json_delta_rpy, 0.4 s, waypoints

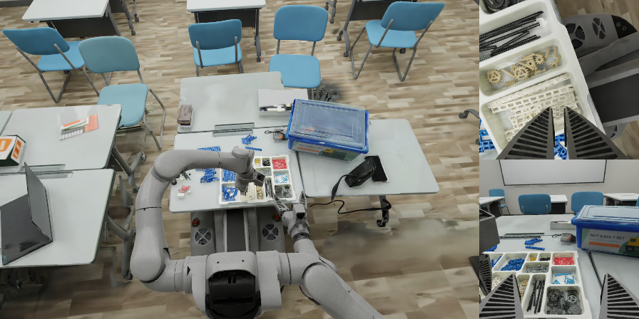R 362 -249 158, 93 2 -37, 2 -100 -3, 119. L 440 -57 41, -1 -1 -100, -93 36 0, 15. Camera -129 -33 1271, 53 -1 -85, -5 -100 -3

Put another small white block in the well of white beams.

{"left": {"position": {"x": 2.3, "y": 10.8, "z": 9.3}, "rotation": {"roll": 0.1, "pitch": -0.1, "yaw": 0.2}, "grip": 0.13}}
